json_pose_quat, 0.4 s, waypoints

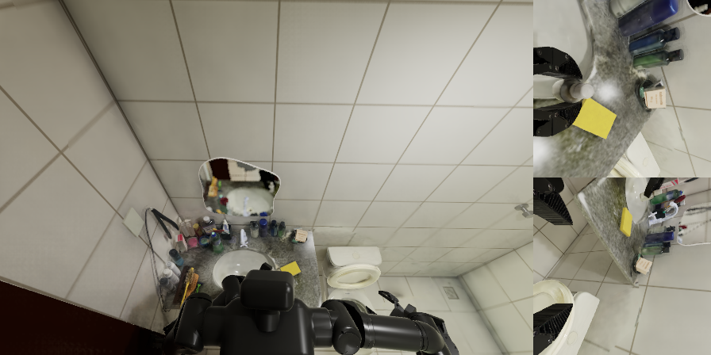R 173 -529 123, 70 56 -44, 62 -78 0, 105. L 301 -30 106, 63 -41 -67, -54 -84 0, 33. Camera -99 9 1309, 68 0 -73, 1 -100 1
{"right": {"position": [0.173, -0.529, 0.123], "rotation": [0.173, -0.801, -0.280, -0.500], "gripper": 0.105}, "left": {"position": [0.301, -0.030, 0.106], "rotation": [0.116, 0.875, -0.259, 0.392], "gripper": 0.033}}

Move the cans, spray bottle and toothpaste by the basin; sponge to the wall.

{"left": {"position": [0.273, -0.082, 0.097], "rotation": [0.157, 0.844, -0.347, 0.377], "gripper": 0.000}}
